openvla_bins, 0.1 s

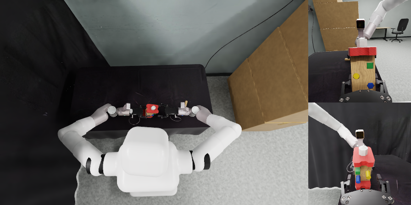R 41 61 1078, -100 -3 -9, 0 -94 34, 70. L -44 68 1096, 100 1 10, 2 94 -34, 58. Camera 1189, 1 -35 -94

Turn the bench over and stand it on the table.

119 128 126 128 127 127 255 128 128 128 128 128 128 63
